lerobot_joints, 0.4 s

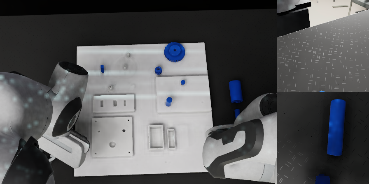R joints -10 16 0 -163 -1 180 32, 336 -308 28, 0 0 -100, 6 -100 0, 30. L joints -25 25 11 -141 11 121 -125, 310 215 35, -59 39 -71, 54 84 0, 12. Camera 147 -23 1006, 32 -2 -95, -6 -100 0
{"right_j1.pos": -10.3, "right_j2.pos": 16.2, "right_j3.pos": 0.0, "right_j4.pos": -163.2, "right_j5.pos": -1.1, "right_j6.pos": 179.6, "right_j7.pos": 32.5, "right_grip.pos": 39, "left_j1.pos": -25.0, "left_j2.pos": 24.8, "left_j3.pos": 10.8, "left_j4.pos": -140.5, "left_j5.pos": 10.8, "left_j6.pos": 121.2, "left_j7.pos": -125.0, "left_grip.pos": 15}

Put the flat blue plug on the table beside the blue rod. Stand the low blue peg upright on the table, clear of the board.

{"right_j1.pos": -10.3, "right_j2.pos": 16.2, "right_j3.pos": 0.0, "right_j4.pos": -163.2, "right_j5.pos": -1.1, "right_j6.pos": 179.6, "right_j7.pos": 32.5, "right_grip.pos": 38, "left_j1.pos": -24.7, "left_j2.pos": 28.4, "left_j3.pos": 10.5, "left_j4.pos": -138.8, "left_j5.pos": 10.2, "left_j6.pos": 123.1, "left_j7.pos": -125.2, "left_grip.pos": 7}
